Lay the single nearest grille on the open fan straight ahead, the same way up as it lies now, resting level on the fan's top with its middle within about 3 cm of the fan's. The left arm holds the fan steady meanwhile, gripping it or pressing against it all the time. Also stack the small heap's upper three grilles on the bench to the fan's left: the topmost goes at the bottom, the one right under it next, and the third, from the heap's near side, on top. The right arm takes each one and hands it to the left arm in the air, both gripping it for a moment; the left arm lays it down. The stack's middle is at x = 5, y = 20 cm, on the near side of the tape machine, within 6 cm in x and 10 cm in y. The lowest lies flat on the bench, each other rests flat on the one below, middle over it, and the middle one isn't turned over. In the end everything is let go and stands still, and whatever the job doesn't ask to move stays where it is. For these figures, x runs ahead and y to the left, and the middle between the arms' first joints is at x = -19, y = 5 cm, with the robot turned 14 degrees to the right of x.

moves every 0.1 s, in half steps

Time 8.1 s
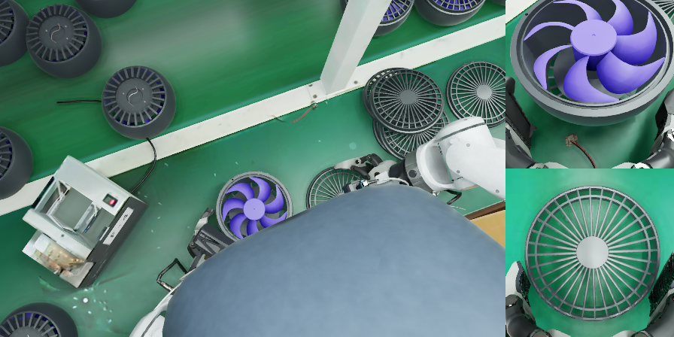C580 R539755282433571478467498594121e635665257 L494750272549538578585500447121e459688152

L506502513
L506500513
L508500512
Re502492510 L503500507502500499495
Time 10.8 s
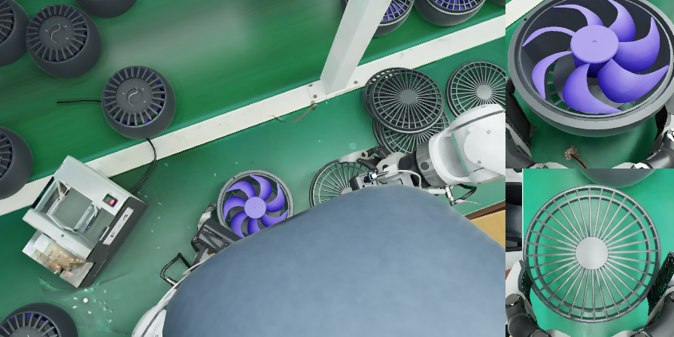C580 R539738282433570478467498594117e639650263 L496750274549537579585500447120e460689154

R502496499
hold
hold
R489492496
R480484496
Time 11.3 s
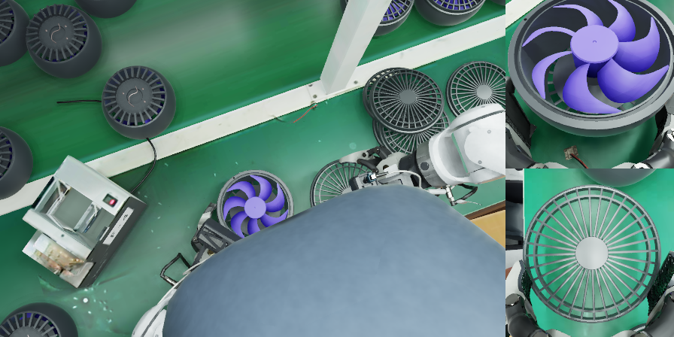C580 R538737282433571478467498594117e639650263 L496750274549537579585500447120e460689154

R458474495
R445470494
R426476492
R419486491
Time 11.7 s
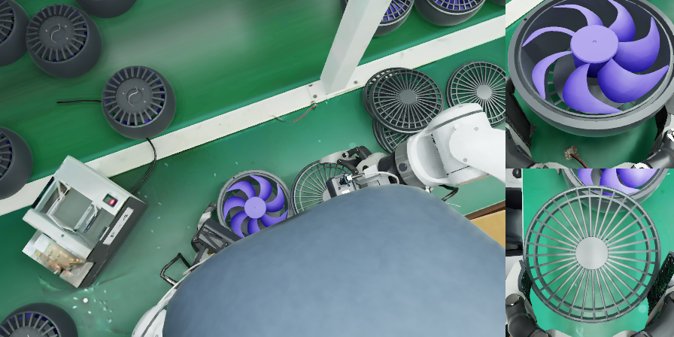C580 R528734281434572478467498594117e636658262 L496750274549537579585500447120e460689154

R439490490
R439492490
R434498490498500501490
R440494490
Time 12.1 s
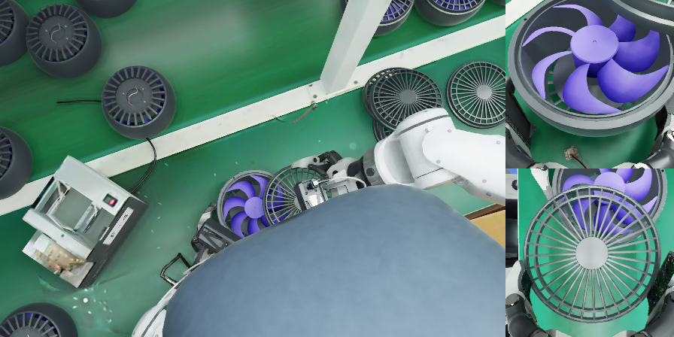C580 R517733279434572478467499594117e629671262 L496750274549537579585500447120e460689154

R442494493
R445500494499500503490
R441496491e462536513
R465496496e478516514
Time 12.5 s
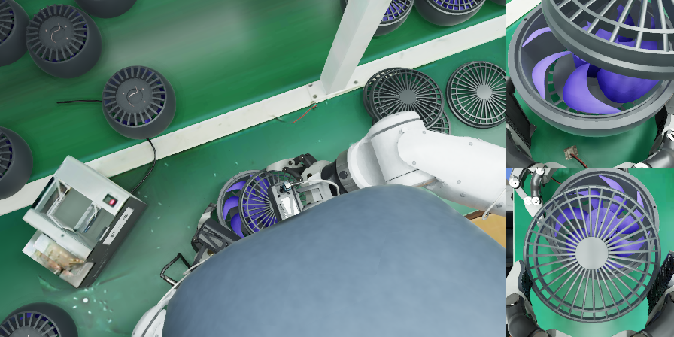C580 R508733278433571477467499594117e623678263 L496750274549537579585500447120e460689154

R472496497
R472500497
R469498494
R476498495
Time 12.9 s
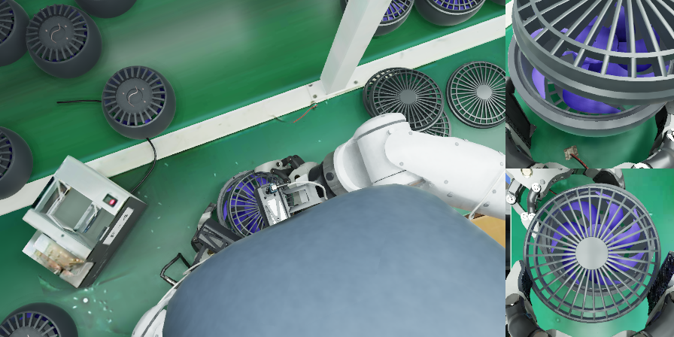C580 R502733277433571477467499594117e619681264 L496750274549537579585500447120e460689154

R481498497
R484500498
R484500498498500501490
R486500498
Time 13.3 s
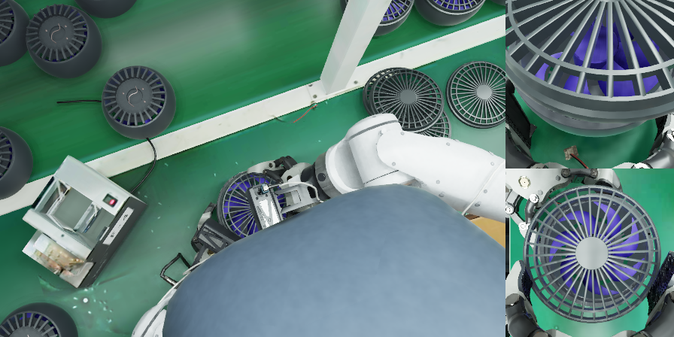C580 R500733277433570477467499594117e616683264 L496750274549537579585500447120e460689154

R486498498
R488498499
R493498499
hold
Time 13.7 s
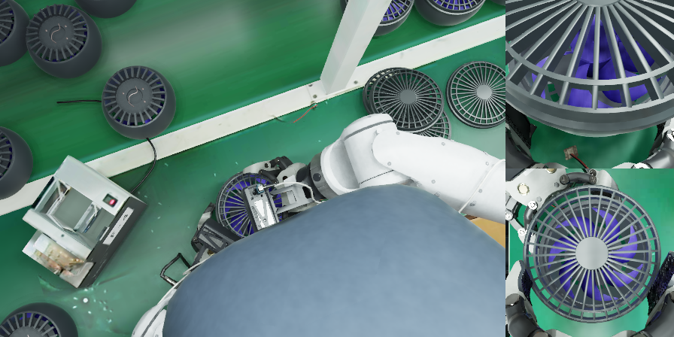C580 R498733276433570477467500594117e615684265 L496750274549537579585500447120e460689154

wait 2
R499512503
R500522504499500498490
R502526504
R501522502
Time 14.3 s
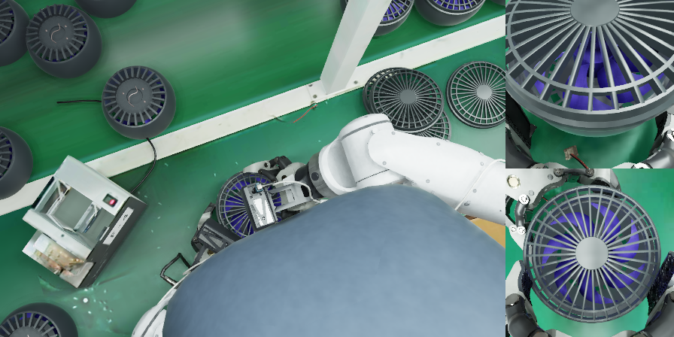C580 R498736277433571477467500594117e614685264 L496750274549537579585500447120e460689154

R500518500
R501514497
R501508497497500499514
R499504498
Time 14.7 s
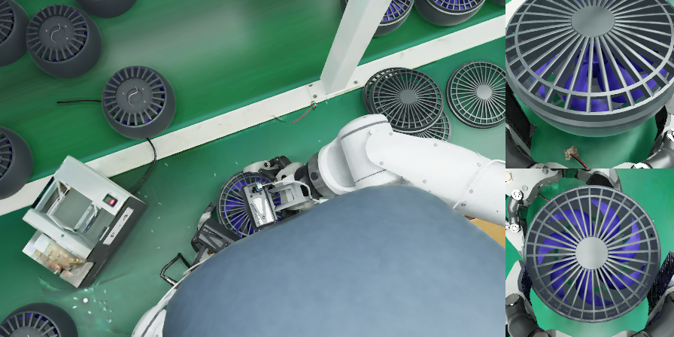C580 R498739278433571476467501594118e614685264 L496750274549537579585500447120e460689154

hold
hold
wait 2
R512486501
R522472505
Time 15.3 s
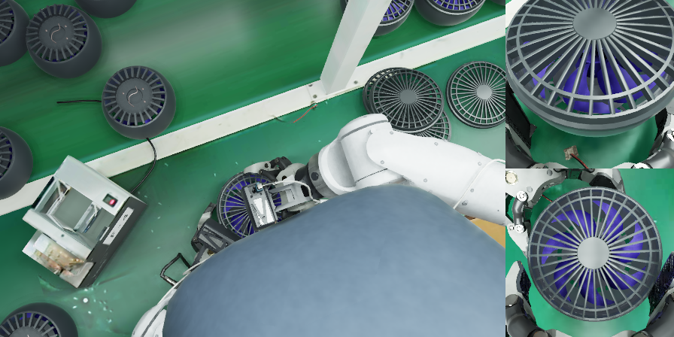C580 R499737277433570475467502594120e615685264 L496750274549537579585500447120e460689154

R531462515 L500500500500500500514
R533460516
R545456521502502499500e544450515 L492496486
R554456528501506497500e551438512 L483494472
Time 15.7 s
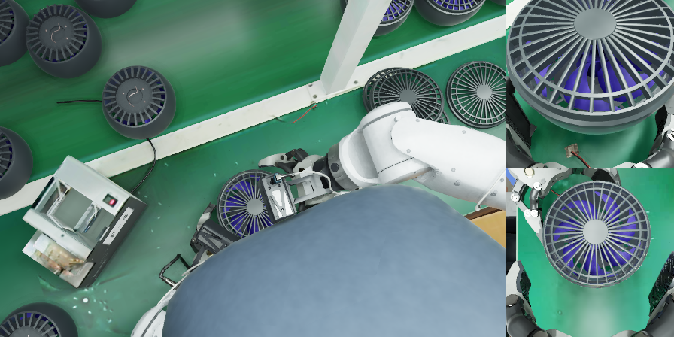C580 R506729280433570475468503595120e621678266 L495749273549537579585500447120e459688153

R545470528503506497500 L483496472
R547482531501510497500 L487494477502502504500
R557488534497514497500 L488488479504502505500
R566494540498518495500 L487488475502502505500
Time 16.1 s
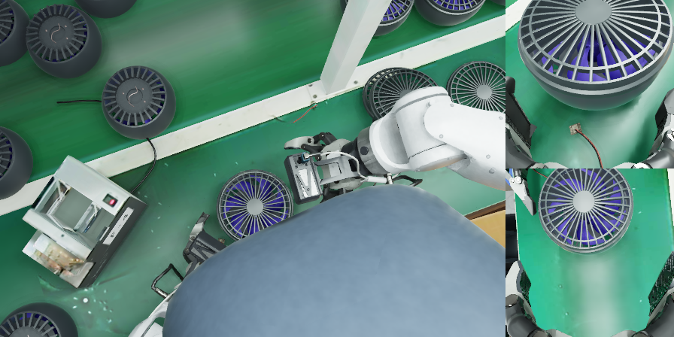C580 R515725286432571480476504597120e629667267 L492747269549536579584503446120e457685149

R566496540497518493500 L490484478507504510500
R568496539497518493500 L490478483511506515500
R570494543498518495500 L493476484513508514500
R572496542497518493500 L495474485514508516500
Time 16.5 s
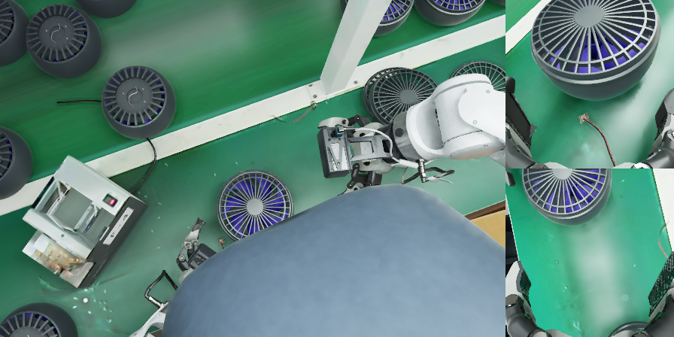C580 R527723294432572486488508599120e636653266 L489743266549535580581516444120e453682146

R573498544496518491500 L497474484515508518500
R572498542497518493500 L499472483514510516500
R573498544497520493500 L497474484514510516500
R574498541496518491500 L496472486514508516500
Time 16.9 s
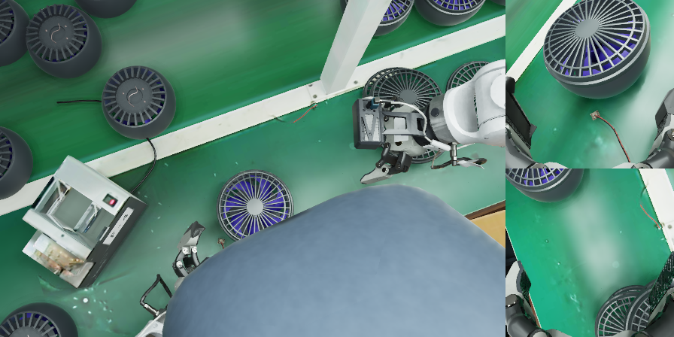C580 R540722302432573493502512599120e639637267 L488737264549533581575531442120e449679143

R572496542497518493500 L498472486514508516500
R572498542495518494500 L497472484514508516500
R572500542496518491500 L497474484515508518500
R567498542497516493500e488442508 L495474485515508518500
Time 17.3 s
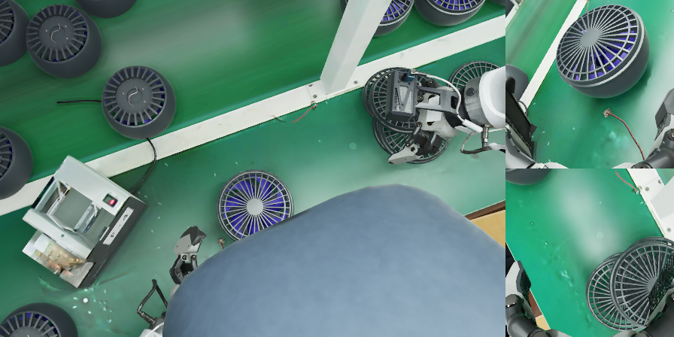C580 R553721310434575498515515598120e639624267 L487732262550530581567547442120e445675141

R564504545498514495500e492464506 L495472485514508516500
R563514548498510495500 L495472485514510516500
R553512544498510496500 L496474486514508516500
R530506528499506498500 L498484490507504510500
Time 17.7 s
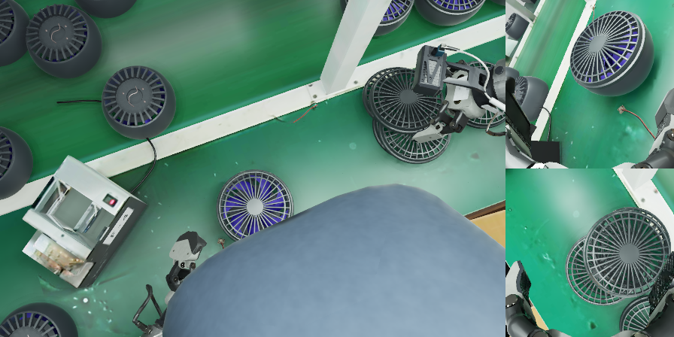C580 R564723318437577502522516596120e638621268 L486727260550528582559558444120e441672139

R519510522 L500492491502504505500
R518514525 L499494494504504505500
R519516527 L499494494
R514512522 L500494496501502502500
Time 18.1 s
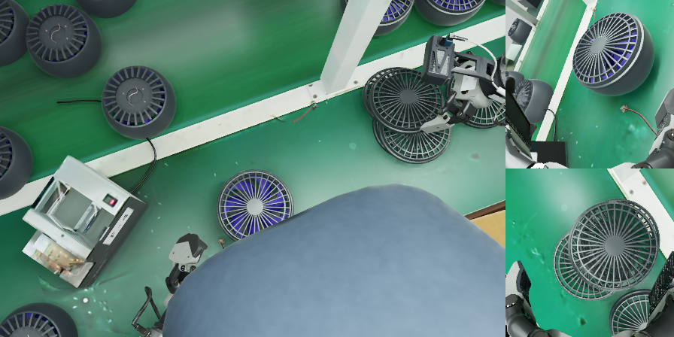C580 R568725323437578502523517596120e639627268 L486725259551528581555562444120e439670138

R512510517 L500496496502502504500
R510508513 L500498496
R508506512 L500498496
R507504510 L498498496
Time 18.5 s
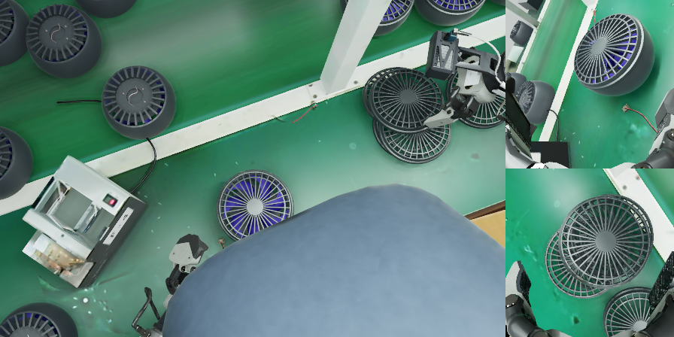C580 R570727325437577502523517596120e639630268 L486724259551528581554563444120e439670138

R507504510 L498498496501500502500
R507506510
R504504509 L501498497503502501500
R501500506
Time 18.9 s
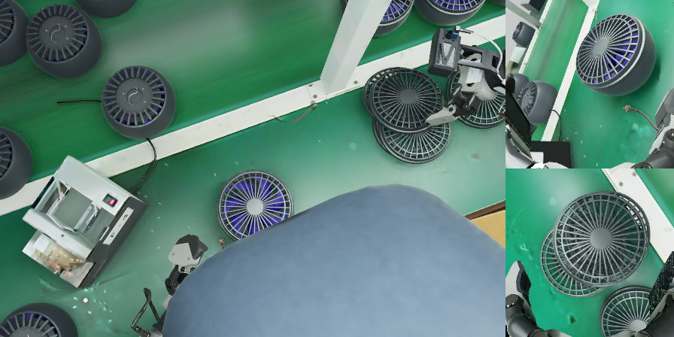C580 R571728327437577501523517596120e639633267 L486724258551527581554564445120e439669138

R500498504
hold
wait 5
R498518501 L501498502502500505495
R496536502 L502496504508502512495
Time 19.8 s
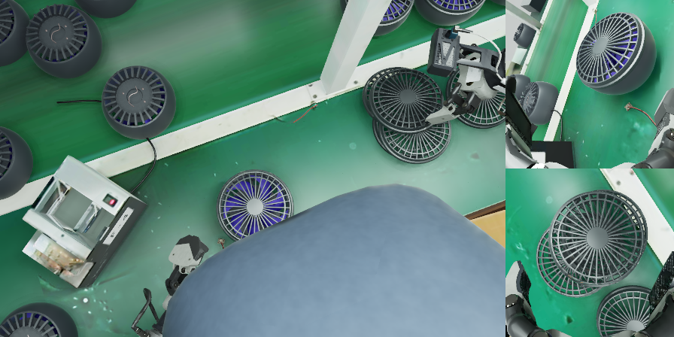C580 R572730327437578502522516596120e639636267 L486724258551527582551567446118e438669138

R492544501 L505490506515506518486
R488542503 L506488508519508522489
R488536503500502504500 L507486510520508524484
R487532501 L509486509520506524488
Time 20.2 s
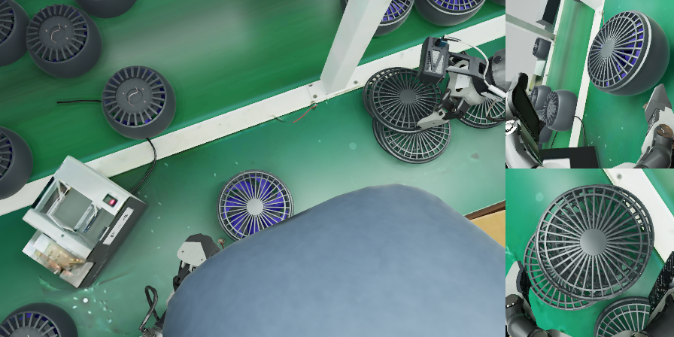C580 R570738328437577502523516596120e639647265 L487722260551525582536581453100e437669139

R491526500 L509484509520506524484
R490524498 L508486507520508524488
R492522497 L507484510520508524484
R490522498 L505486511520508524487
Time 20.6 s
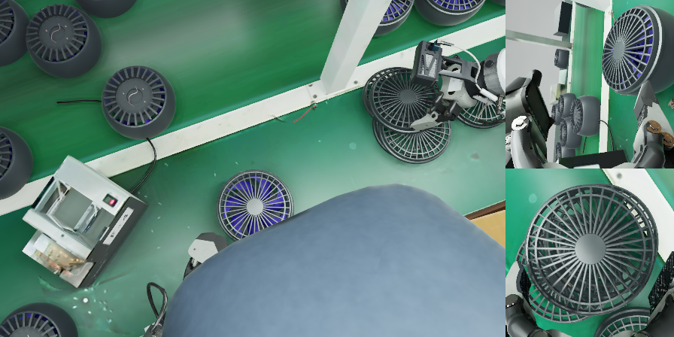C580 R569742328436577502523516596120e637652265 L488719262551522583518592464080e435670140

R495512498 L507484510520508524484
R497504497 L507486510520506524487
R499500498500500500492 L507484510520506524484e471500518
R499502498500500500492 L507486510520508524487e460500523
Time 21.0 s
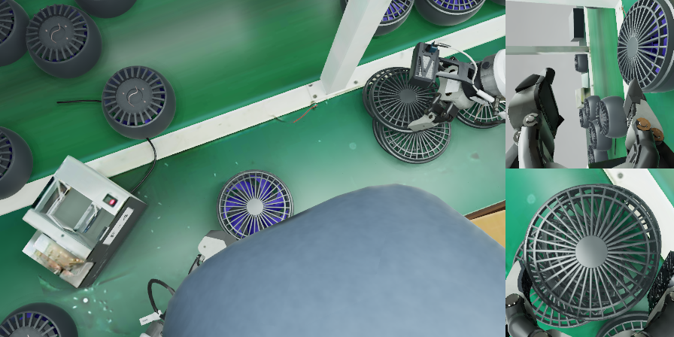C580 R568743328436577502523516596117e637654265 L489716264552520583499597477060e432670142

R499502498498500501484 L508488507515508519487
R499500498498500501484e500488509 L505490506512504512493
R500486500500500500484e504474509 L502494504507502506500e472496517
R504470500499500498484 Le465494520
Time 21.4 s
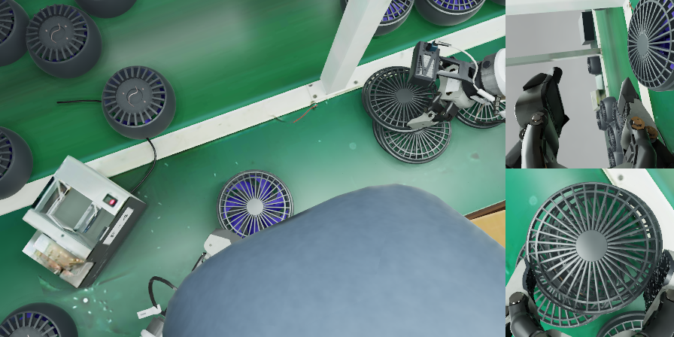C580 R568743328436577502523517596110e637652266 L490714265552518583491598485051e428670145

R501462502499500498484
R501468502501500497489
R501472502502500499494
R503478501 Le472494517
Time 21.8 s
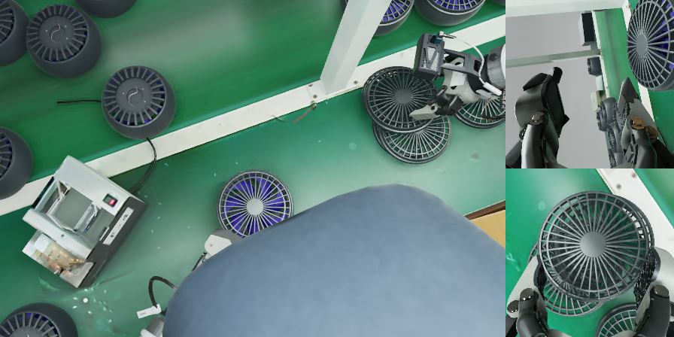C580 R568736328436577502523517596091e638646266 L490714265553518583491598485051e425670147

R502484499 Le468492521
R500486500
R500488500
R502488499
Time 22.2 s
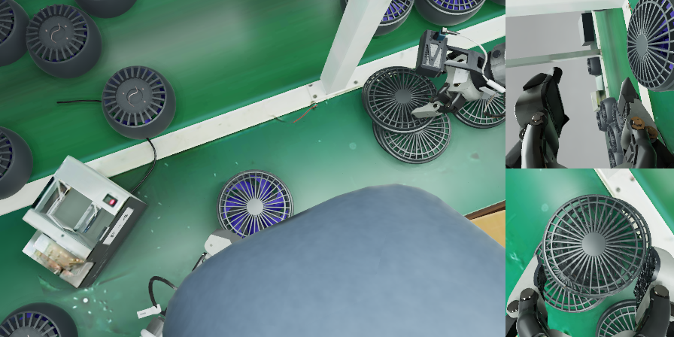C580 R568733328436577502523517596091e639643266 L490714265553518583491598485051e421669150

R502486499 Le481494515
R500488500 Le475494518
R500494500
hold
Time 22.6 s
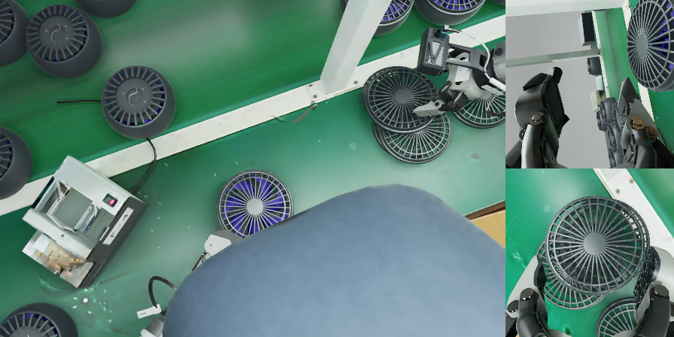C580 R568731328436577502523517596091e639641266 L490714265553518583491598485051e418668152

hold
hold
R499502498501506497510
R499502498502512495510
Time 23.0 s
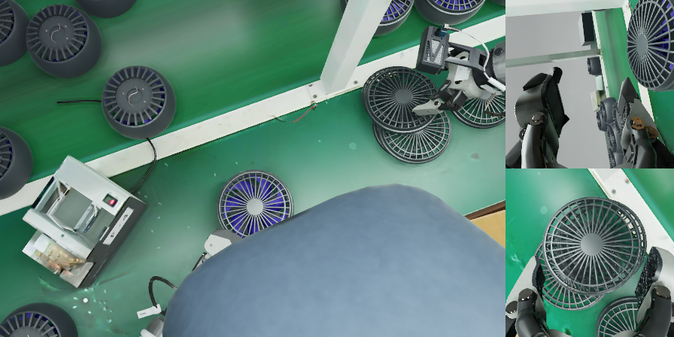C580 R568731329437578505527515595097e639640267 L490714265553518583491598485051e418668152

R500508491501516493526
R500514491502520490521
R499526487499512494513
R496534486499504498500
